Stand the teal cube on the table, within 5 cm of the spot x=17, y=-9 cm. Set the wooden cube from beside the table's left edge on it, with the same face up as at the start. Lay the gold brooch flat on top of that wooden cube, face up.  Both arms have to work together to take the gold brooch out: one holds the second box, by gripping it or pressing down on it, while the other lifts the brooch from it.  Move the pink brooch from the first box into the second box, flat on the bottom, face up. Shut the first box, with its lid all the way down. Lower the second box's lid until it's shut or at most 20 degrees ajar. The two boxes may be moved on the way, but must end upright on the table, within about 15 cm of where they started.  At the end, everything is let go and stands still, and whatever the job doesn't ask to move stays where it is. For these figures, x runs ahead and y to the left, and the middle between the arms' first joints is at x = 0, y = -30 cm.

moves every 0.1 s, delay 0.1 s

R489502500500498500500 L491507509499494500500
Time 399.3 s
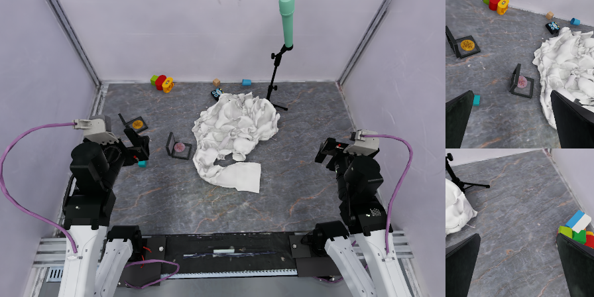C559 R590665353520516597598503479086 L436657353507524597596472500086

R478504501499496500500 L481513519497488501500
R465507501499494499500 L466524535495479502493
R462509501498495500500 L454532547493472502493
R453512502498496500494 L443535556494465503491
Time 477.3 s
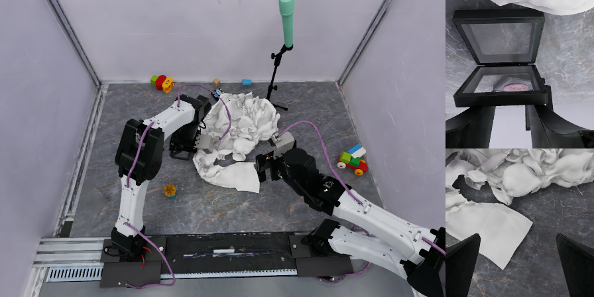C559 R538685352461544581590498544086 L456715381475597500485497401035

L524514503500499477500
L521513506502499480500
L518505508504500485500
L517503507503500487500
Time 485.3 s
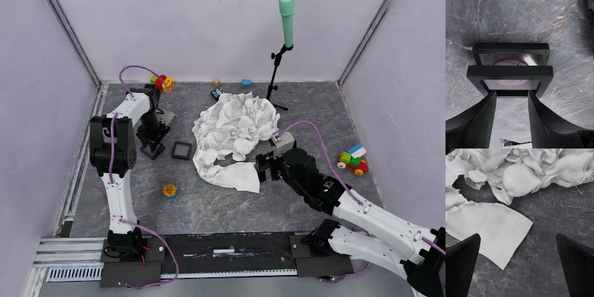C559 R538685352461544581590498544086 L431719382497600497580500440035

hold
hold
hold
hold
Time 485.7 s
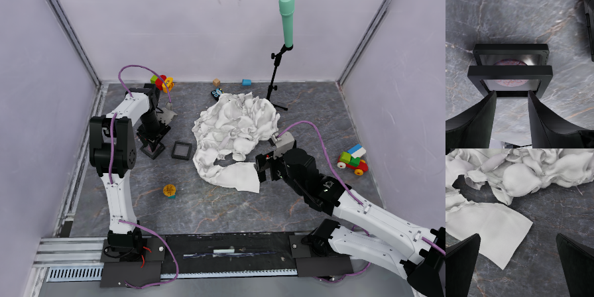C559 R538685352461544581590498544086 L432719383499600498580500440035

hold
L499484498
L498468497
L492443490500500501534
L486423483500500501534
L484424477498500501540
L483435473496500501519
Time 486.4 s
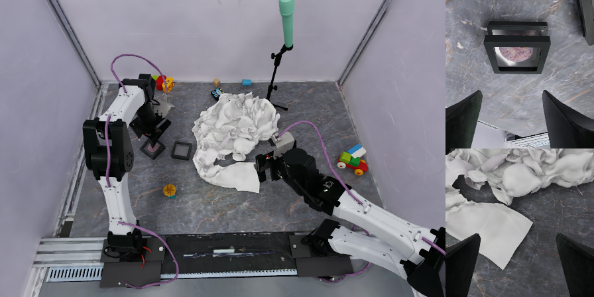C559 R538685352461544581590498544086 L430704383499600503580503440070

L489464476493500501513
L494487479491501501500
L498498485492501501500
L499500491494501501500
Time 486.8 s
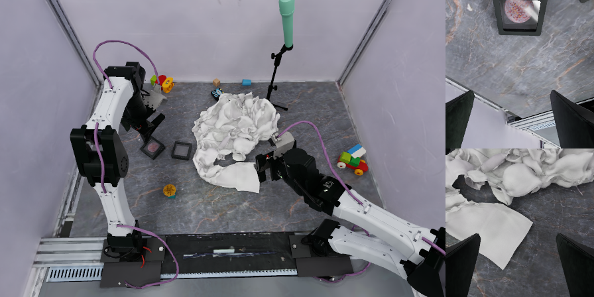C559 R538685352461544581590498544086 L427691378499600503580502441085

L499500494496500501500
L499500495496500501500
L499501497497500501500
L499501498
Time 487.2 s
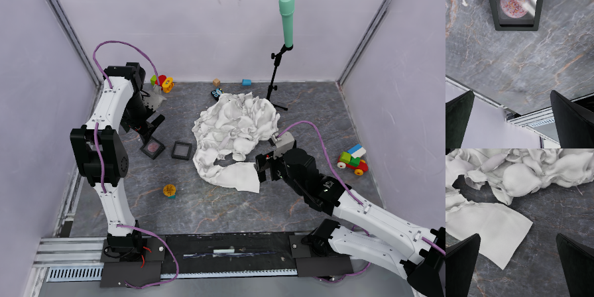C559 R538685352461544581590498544086 L427691377499600501580501440085

L499503500
L499504500
L499504501
L499504501
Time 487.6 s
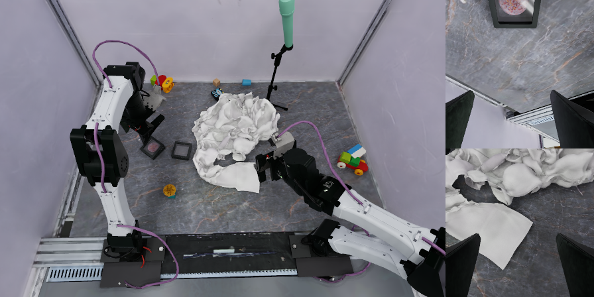C559 R538685352461544581590498544086 L427690377499600500580500440085

L499503501
hold
hold
hold
